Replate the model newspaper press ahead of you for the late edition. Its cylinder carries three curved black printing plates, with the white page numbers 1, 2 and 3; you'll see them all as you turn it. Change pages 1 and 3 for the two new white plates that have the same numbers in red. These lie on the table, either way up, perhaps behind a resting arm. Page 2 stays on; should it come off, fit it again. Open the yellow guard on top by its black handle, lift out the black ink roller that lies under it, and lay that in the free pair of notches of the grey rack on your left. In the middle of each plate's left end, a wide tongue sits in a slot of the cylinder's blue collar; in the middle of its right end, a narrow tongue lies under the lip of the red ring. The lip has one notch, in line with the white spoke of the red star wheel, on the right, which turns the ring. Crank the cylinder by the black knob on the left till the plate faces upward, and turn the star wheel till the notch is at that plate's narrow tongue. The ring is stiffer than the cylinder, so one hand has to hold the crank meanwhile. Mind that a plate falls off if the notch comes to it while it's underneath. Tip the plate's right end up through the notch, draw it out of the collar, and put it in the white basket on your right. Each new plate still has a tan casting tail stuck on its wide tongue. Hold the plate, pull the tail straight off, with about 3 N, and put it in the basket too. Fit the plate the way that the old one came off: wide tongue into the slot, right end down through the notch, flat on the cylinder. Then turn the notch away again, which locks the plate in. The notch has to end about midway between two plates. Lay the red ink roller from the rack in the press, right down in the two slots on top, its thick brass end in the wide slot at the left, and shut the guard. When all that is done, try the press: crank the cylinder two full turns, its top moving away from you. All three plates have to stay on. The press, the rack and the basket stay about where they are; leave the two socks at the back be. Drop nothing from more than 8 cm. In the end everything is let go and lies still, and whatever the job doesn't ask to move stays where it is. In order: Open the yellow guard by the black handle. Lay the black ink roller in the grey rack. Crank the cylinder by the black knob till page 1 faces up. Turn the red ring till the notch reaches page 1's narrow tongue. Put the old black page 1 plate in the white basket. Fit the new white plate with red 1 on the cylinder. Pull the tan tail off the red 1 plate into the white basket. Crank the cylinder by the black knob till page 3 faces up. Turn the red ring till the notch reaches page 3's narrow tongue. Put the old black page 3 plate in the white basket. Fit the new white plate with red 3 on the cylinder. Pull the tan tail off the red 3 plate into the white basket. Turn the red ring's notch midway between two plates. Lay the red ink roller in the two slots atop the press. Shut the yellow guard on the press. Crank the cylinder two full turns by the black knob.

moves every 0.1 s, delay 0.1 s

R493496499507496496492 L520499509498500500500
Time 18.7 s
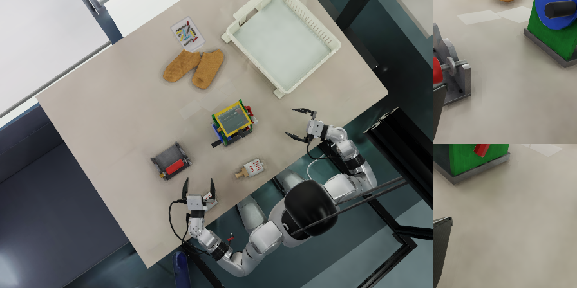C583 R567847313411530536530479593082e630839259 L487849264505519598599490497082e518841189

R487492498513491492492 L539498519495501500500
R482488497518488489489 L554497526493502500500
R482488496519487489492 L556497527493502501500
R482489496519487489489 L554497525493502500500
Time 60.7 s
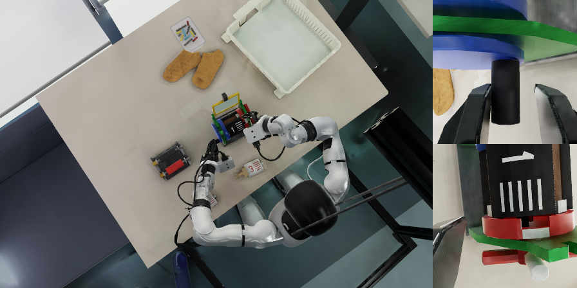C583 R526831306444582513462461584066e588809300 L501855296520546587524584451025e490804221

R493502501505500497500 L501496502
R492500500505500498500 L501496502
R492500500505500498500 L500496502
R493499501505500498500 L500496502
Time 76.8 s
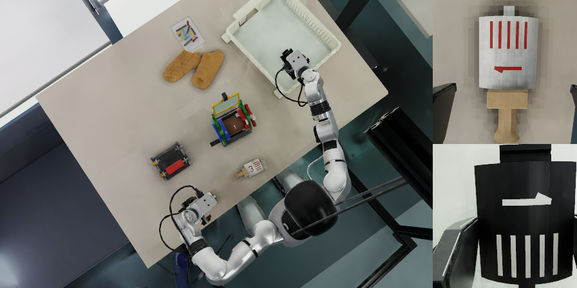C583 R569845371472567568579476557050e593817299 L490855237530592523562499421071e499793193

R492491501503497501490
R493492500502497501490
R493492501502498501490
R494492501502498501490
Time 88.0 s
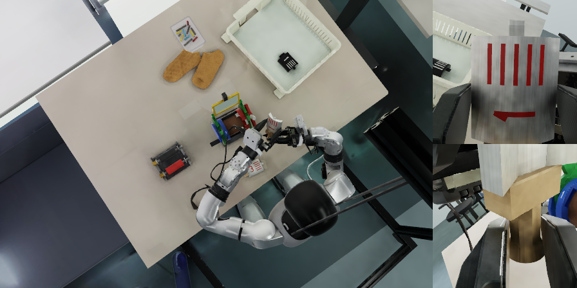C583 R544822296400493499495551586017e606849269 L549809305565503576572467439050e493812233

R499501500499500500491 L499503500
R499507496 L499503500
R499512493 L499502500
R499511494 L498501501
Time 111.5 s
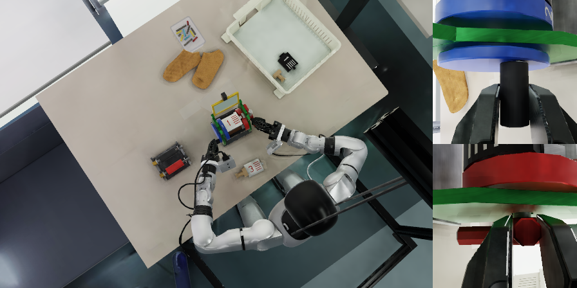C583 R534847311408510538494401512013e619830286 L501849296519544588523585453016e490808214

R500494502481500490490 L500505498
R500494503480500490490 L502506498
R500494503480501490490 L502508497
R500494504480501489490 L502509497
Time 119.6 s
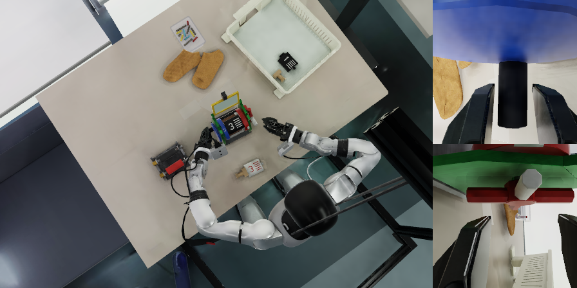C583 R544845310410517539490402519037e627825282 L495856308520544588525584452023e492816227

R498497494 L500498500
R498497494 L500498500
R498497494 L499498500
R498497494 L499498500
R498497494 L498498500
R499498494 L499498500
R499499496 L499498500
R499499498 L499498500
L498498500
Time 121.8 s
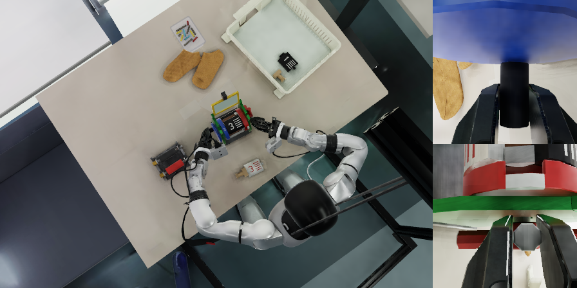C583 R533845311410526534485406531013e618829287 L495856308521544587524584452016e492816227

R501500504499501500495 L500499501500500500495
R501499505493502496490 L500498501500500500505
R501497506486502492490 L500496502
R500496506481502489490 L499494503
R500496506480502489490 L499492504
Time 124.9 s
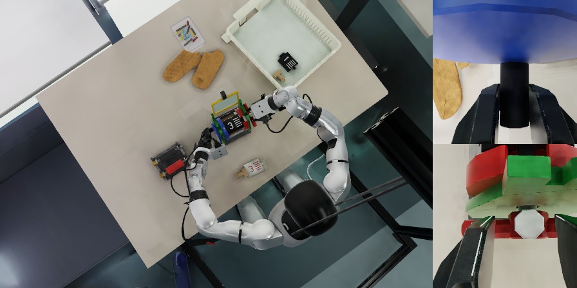C583 R532840318440578480455488589033e594813300 L495856308521545587524584451016e492816228

R502463489506501502500 L498500502
R489470478510501501505 L498498502
R482480475511502501505 L498498502
R480488478511503500500 L499498502
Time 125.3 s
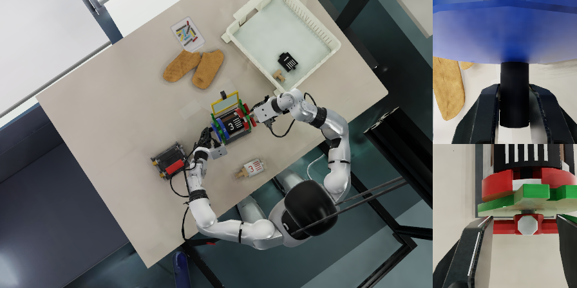C583 R532830313440579487455481587036e596808301 L495855308521543588524585452016e492816228

R487493487507503500500 L499498502
R489498493510504498515
R489501496512505497515
R489501495512504496508
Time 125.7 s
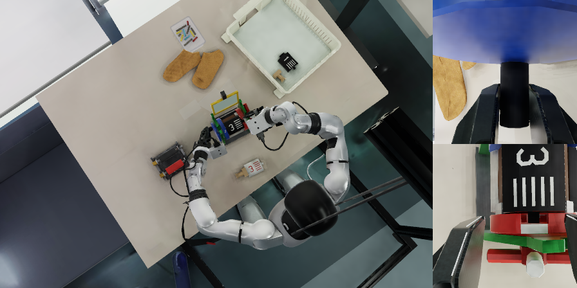C583 R527829307441581497456472586048e592807301 L494855309521544588524585452016e492816228

R494500500508504497500
R495501501507504498516 L500500500500500500514
R494501501507504498516 L500501500501500500507
R493501500508503498508
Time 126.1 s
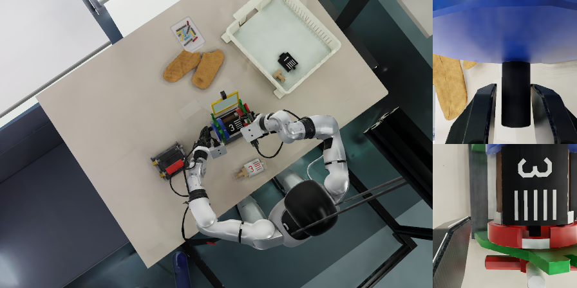C583 R524831305446584506457466584063e587806300 L494854309521543588524585452023e492815228

R494501502508503498500 L501503499
R494501502508503498500 L502504498
R494500502507503499500 L502505498
R497498503505503500500 L502505498
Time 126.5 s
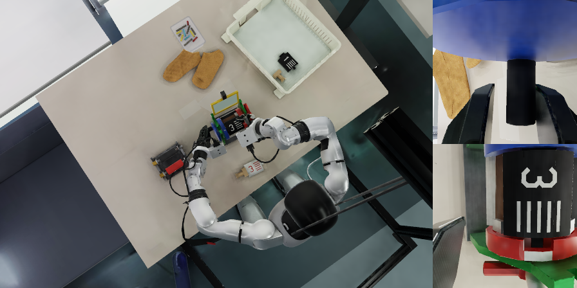C583 R522833304449585514457461581067e584805300 L494854309521542588524585453023e492816228

R498497504503502500500 L502505498
R498495504 L503505498
R498495504 L502504498
R499495503 L502503499
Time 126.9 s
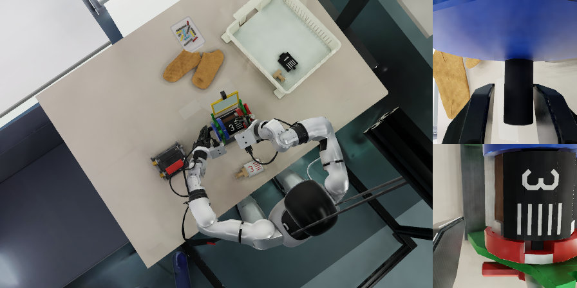C583 R522833304450585517457459580067e582805299 L494854309521542588524585454023e492816228

R498495503 L501503498
R498495503 L501503499
R499495504 L501503499
R499495503 L500503498
R498495503 L501503498
R499495504 L500503498
R499495504 L500503498
R499495503 L500503498
R498495504 L500503498
R499495504 L500503499
R499495503 L500503498
R498495503 L501503499
R498495504 L502503499
R498495503 L500503499
R498495503 L501503499
R499495503 L501503499
R499495503 L502502499
R499495503 L501502499
R499495503 L501503499
R498495503 L500503499
R495500506500502501500 L500502499
R491505509499502501500 L501502499
R488508511498502501500 L502502499
R488509512 L501502499
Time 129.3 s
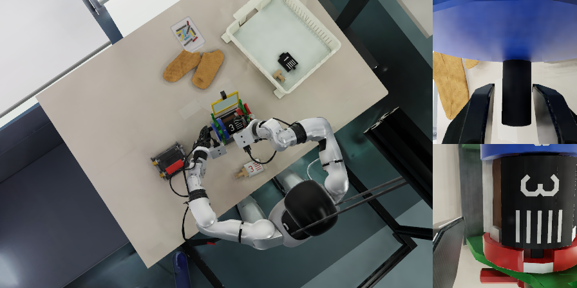C583 R520835304450585516457460581067e581806299 L494855309521542588524585453023e492816228

R488509512498502501500 L500502499
R488510511 L500503499
R492505509499501500472 L501502499
R496500506500501500472 L501502499
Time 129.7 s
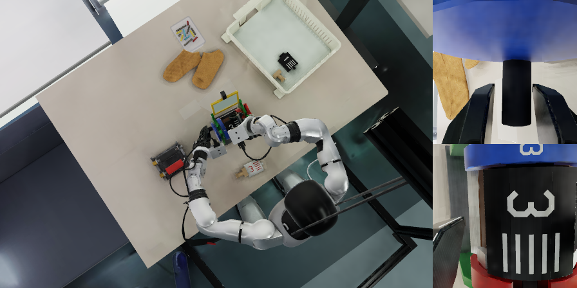C583 R516840307450586513458463583061e579809298 L494855309521542588524585453023e492816228

R498497505501501500485 L501502499
R499497503501501501491 L501502499
R499497503501501501491 L501502499
R499497503501501501491 L500503499
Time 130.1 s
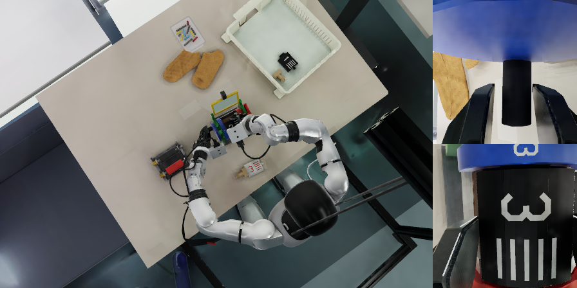C583 R516840308451586513458463583050e578808298 L494855309521542588524585453023e492816228

R501497502504504495490 L500503499499500500513
R502497500506506490490 L501502499499500500513
R503496500508508486490 L500494480498500500507
R503495501508509485490 L497487461
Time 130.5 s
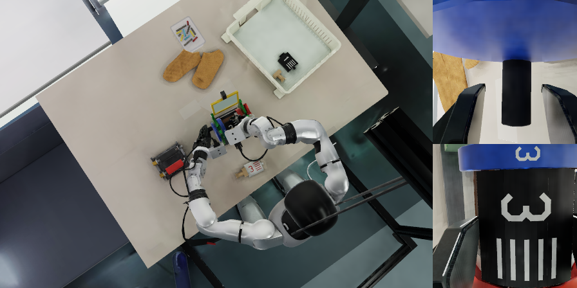C583 R516840307457588519458462582050e575806297 L494854308520543588524585453035e492815227

R503496503506507490490 L508487454489499495500
R503497504503504495490 L524491461482498489500
R505498504 L532496464477497486500
R507497506 L533500462475496486500
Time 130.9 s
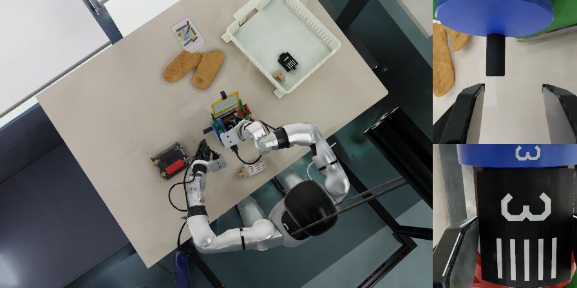C583 R516839307468591527458461582050e570801294 L494849293519554582529577443035e490806214

R509497507 L536504463474496486500
R508498506 L538507465473497487500
R506499505 L540512469473500486514
R503498504 L540514472474502486514
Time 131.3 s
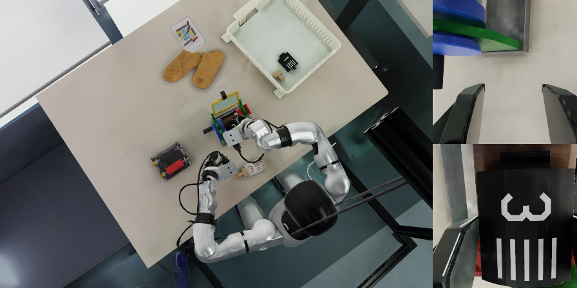C583 R519839308469591526457462582050e572801295 L506848281526573564541552425039e491800209

R502497503 L542517476474503485518
R502497503 L546517478474503485512
R505486499498500504490 L541517480477503487517
R507476496495498509490 L535515481479502488512e497514519
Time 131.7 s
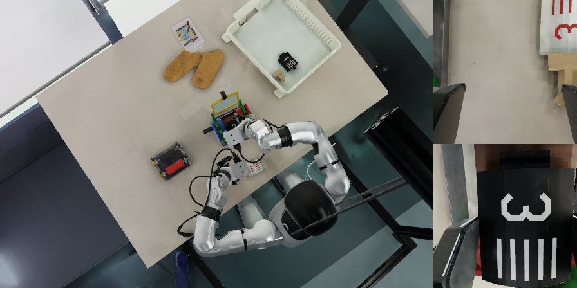C583 R519839308468591526456462582050e573801296 L521852273541582540544520413063e491800214

R514463506496504511490 L525512485484501491506e498513514
R516456513498508511490 L518507490489501494500
R529461530500519511490 L509503495494501497500
R536470536500522514490 L505503496497501499500
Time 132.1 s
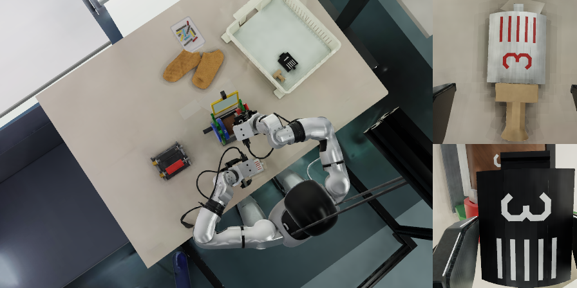C583 R526828311461589525466461586050e582798299 L530855269549583525544501410071e490804219

R541476541499524515490 L502502498
R543475543500525516490 L501501498
R542474543501525517490 L502501498
R542475543501526517490 L502501498
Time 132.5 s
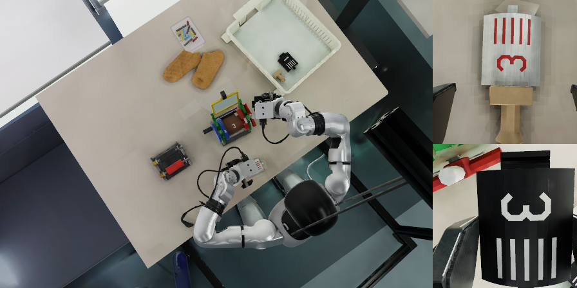C583 R542821326457582537499459591050e595798300 L530856269550584524543500410071e490804220

R540479545501526517490 L502501498
R539483547501526517490 L502501498
R537490549502527516490 L502501498
R535493549503528516490 L502501498
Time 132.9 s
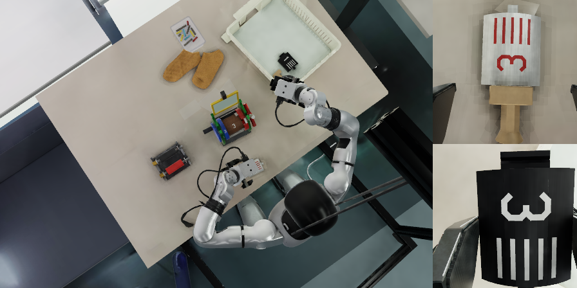C583 R556818341457575550534462586050e603802300 L530856269550584523544499410071e490804220

R532499550503529515490 L502501498
R531505550504529515490 L502501498
R531510551504529515490 L502501498
R532513551504529514490 L501501499
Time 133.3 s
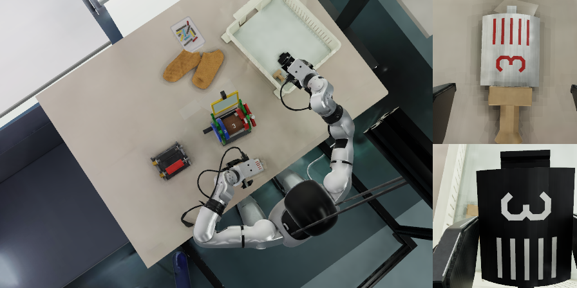C583 R567821357465568565567469568050e601808300 L530856269550584523543499410071e490804220

R529517547503528513490
R527524542503527512490
R517529527503517508490
R510533515503507503490
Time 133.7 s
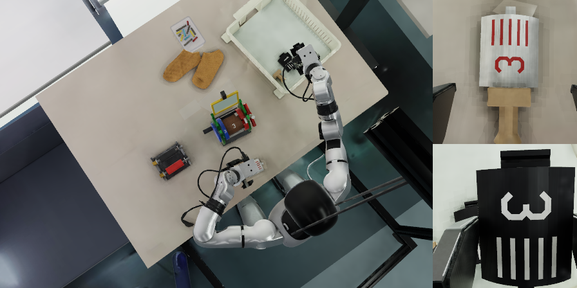C583 R575831372478563575589480542050e595814300 L531856269550584523543499410071e490804220

R504525508503501500490
R499515505503499501490
R497503504503499501490
R497497503
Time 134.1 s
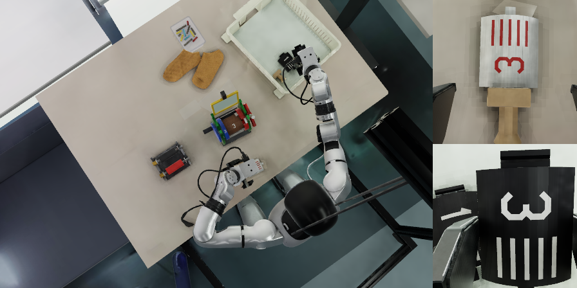C583 R578842374482562576591481538050e595819299 L531856269550584523543499410071e490804220

R496494502
R496493502
R496492502
R496492502
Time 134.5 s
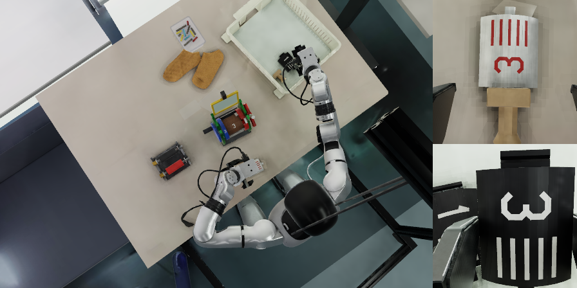C583 R579843374482562576591481537050e595819299 L531856269550584523543499410071e490804220

R496492502
R496492502
R496492502
R497493502
R498495501
R499496501
R499496501
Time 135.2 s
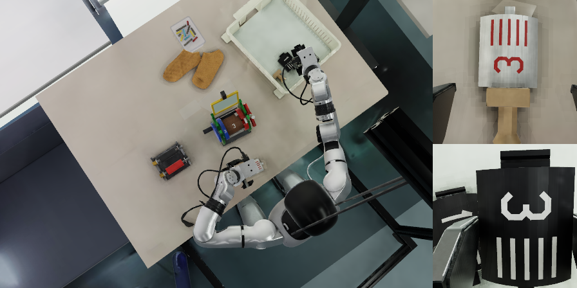C583 R578842375481561577591481538050e595819299 L531856269550584523543499410071e490804220

R500497501
R500497501
R500497501
R499497501
R500497501
R500497501
R499497501
R500497501
R500497501
R500497501
R500497501
R499497501
R500497501501500500516 L507511504496500508500
R500497501501500500516 L515522509492501517500
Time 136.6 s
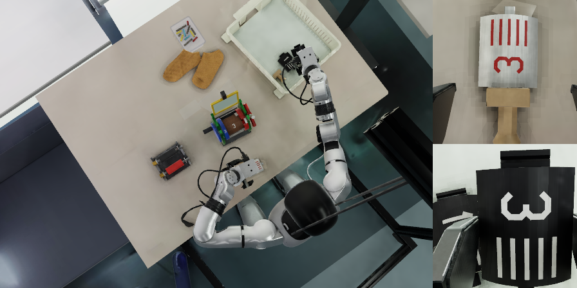C583 R578842375481561577591481538052e595819299 L531856269549584522543499410071e490805222

R499497500501500500511 L515525507492500516500
R500498500 L505524503494498512500
L501520503497497506500
L503519504499499503500
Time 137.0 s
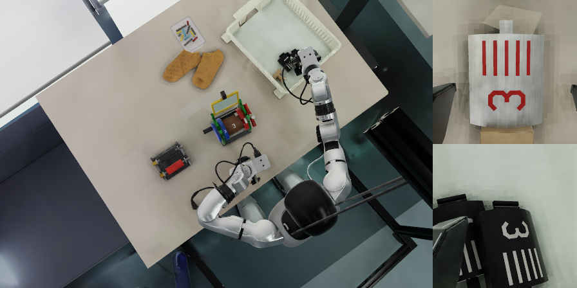C583 R578841375481559578591480538064e595819299 L537864271536592515541498409071e493809235

L501512503500499502466
L499505503501499501466
L499501500500500500480
L499501499500500500489
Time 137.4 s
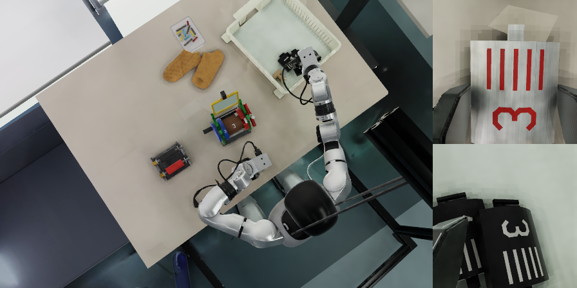C583 R578841375481560578591480538064e595819299 L538868272534593515542499409050e494811237

L500501499500500500489
L499501499500500501489
R500479495 L499488498
R501458490 L500474498
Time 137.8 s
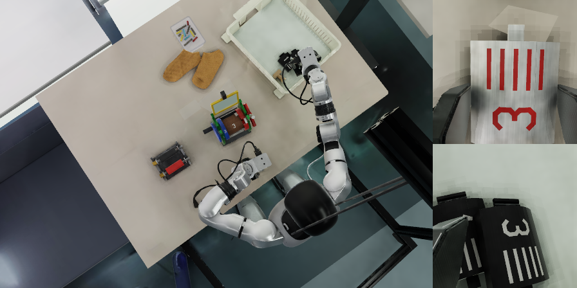C583 R578840375481560578591480537064e595819299 L537868272534593515543499410050e494810237

R493457477500495504500 L499463502502499496490
R485469467499489508500 L498462505504498493490
R475486455499483513495 L496466508509496486490
R470494448500481516495 L498468511514495481490
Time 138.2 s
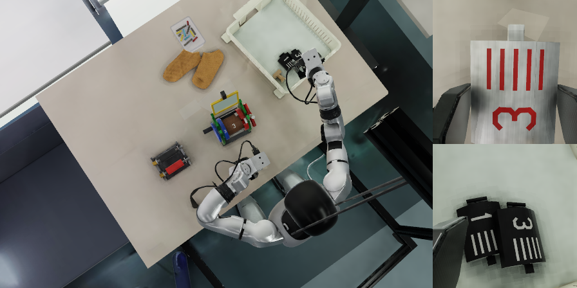C583 R575829367472559576588484544064e599819298 L536857273537591518546499411050e493806233

R467497444501479518495 L496469514516494478490
R467495444502479519500 L496467516518495477490
R469494445502479519495 L494466518519494477490e499508470
R470496445501479518500 L492465518519493477490e500509474
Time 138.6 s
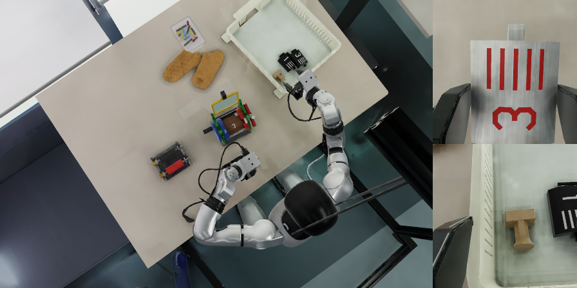C583 R564829347443551565576501565058e602831292 L533849276557574535553498416050e490806221

R471497446501480518495 L492463518519493478490
R471499445501480518500 L490461518520492478490
R471499445501480518495 L490462517519492478490
R471498445502479517500 L490462516519492478490
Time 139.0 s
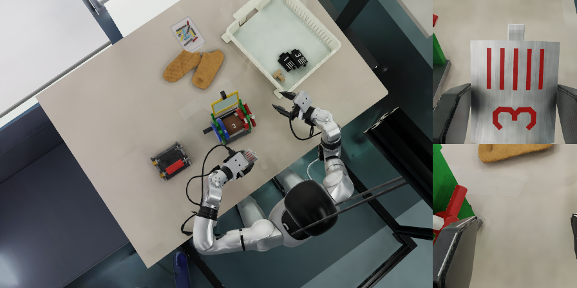C583 R553830327420535548555515582052e601841283 L530839281570549553562497421050e490809213

R470498445501479517495 L489462516519492478490
R469499444501478517500 L488462515519492477490
R469500442501478517495 L488461515519491477490
R469500442502478518500e509512463 L487461514518491477490
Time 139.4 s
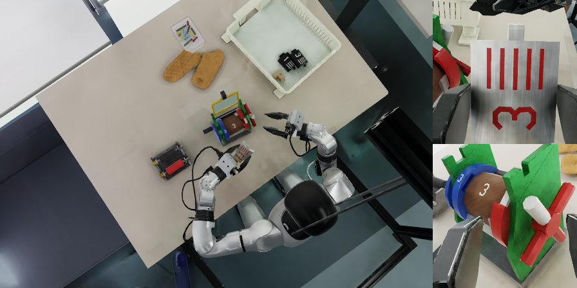C583 R543830308405517526530523593046e600849271 L527830286573518566568492427050e491814211

R471499447501480516495e508508469 L486462513518491477490
R474498452500482515500 L485463513518491478490
R480499465500486511500 L489473508513493486490
R486502474500490508500 L493482504508496494490e502508500
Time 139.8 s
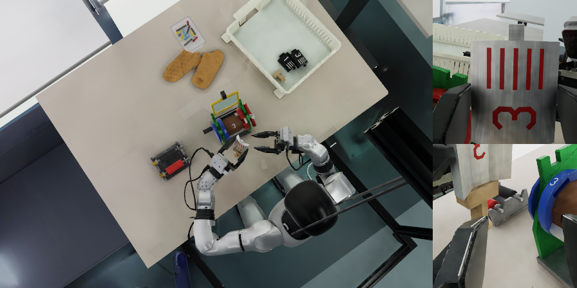C583 R533830291400499504504524597041e602852261 L523820290566487574572485433050e492819211

R493502486499495504500 L497490500504498499490
R497502493498498502500 L499492500
R499501497 L500494500
R499502498 L500494500
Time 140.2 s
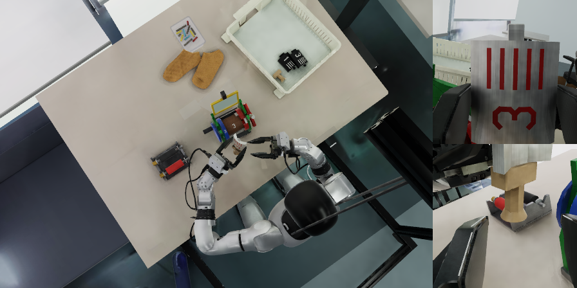C583 R531831287400494499497523597041e602852259 L522818291563481575574484434050e493821211

R499502498 L500494499
R499502498 L500494499
R500502498 L500494499
R500502498 L500494499
R500502498 L500494499
R500502498 L501495500
R500502498 L501497500
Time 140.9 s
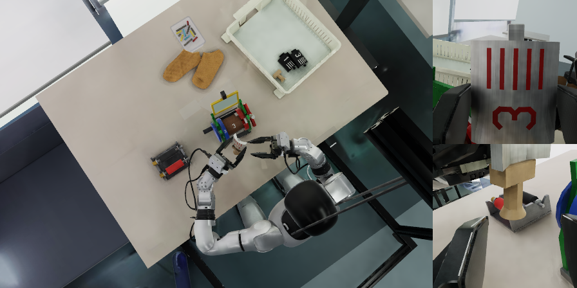C583 R531831287400494499497523597041e602852259 L522817291563481575574485434050e493821211

R499502498 L500498500
L500498500
L500498500
L500498500
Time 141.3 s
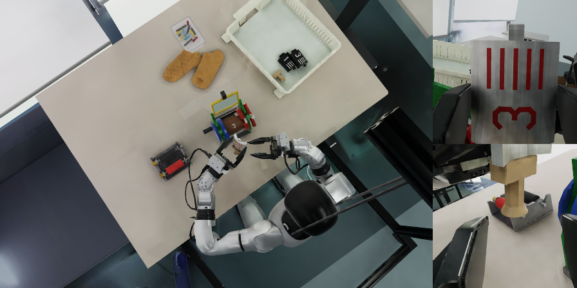C583 R531831287400494499497524597041e602852258 L522817291563481575574486434050e493821211

L500498500
L500498500
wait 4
R488500498500499500500
R475500495500498499500
R471500495
R474502495
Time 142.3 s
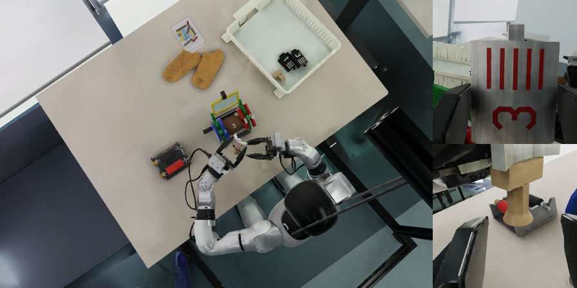C583 R526831286400494497496524597040e598852259 L522816291563481575574486434050e493821211

R479502497
R481500498
R488500499501499500467
R494500500501499500467
